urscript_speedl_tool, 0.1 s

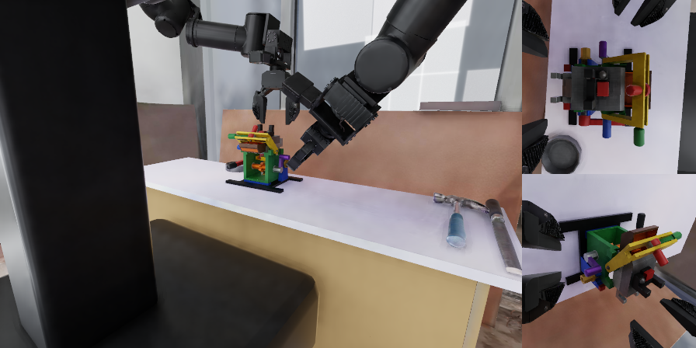R 98 137 689, -25 57 78, 68 -47 56, 29. L 43 62 857, -4 100 -6, -85 -1 52, 78. Camera 231, 0 25 97, 100 0 0

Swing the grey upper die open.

speedl(in_tool([0.000, 0.000, 0.000, 0.00, 0.00, 0.00]), a=5) # right
rq_move(163) # right
speedl(in_tool([0.093, 0.000, 0.013, 0.01, -0.64, 0.01]), a=5) # left
rq_move(2) # left
